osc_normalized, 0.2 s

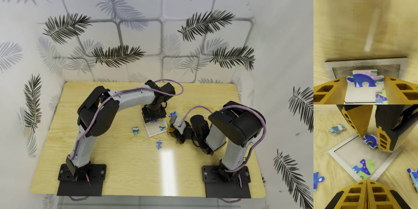R 206 -72 16, 37 80 -48, 91 -42 0, 0. L 256 6 22, -2 2 -100, 33 -95 -3, 48. Camera -123 -16 866, 48 1 -88, 1 -100 0

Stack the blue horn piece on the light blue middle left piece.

[-0.001, 0.001, -0.005, 0.000, 0.008, 0.000, 1.00, 0.004, -0.004, 0.004, 0.000, 0.000, 0.000, 0.09]
